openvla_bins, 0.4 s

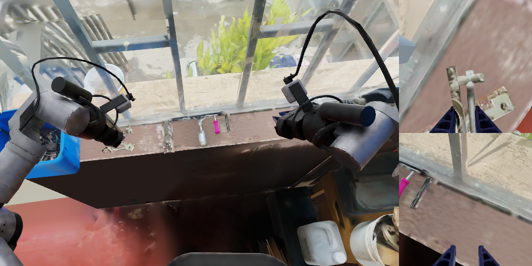R 216 -47 781, -34 -23 91, 85 -49 20, 21. L -242 6 883, 27 16 95, 65 69 -31, 18. Camera 850, -2 -39 -92

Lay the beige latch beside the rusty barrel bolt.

128 128 128 128 128 128 53 129 128 127 127 126 124 0
